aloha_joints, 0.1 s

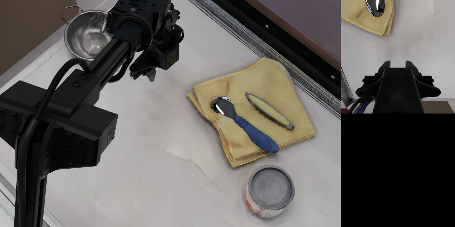R joints 21 35 -7 3 61 113, 378 148 60, 0 0 -100, -100 6 0, 30. Camera 96 -135 790, 30 27 -92, 67 -74 0
[0.368, 0.606, -0.118, 0.054, 1.057, 1.973, 0.53]

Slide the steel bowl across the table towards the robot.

[0.556, 0.603, -0.128, 0.048, 1.063, 2.175, 0.54]
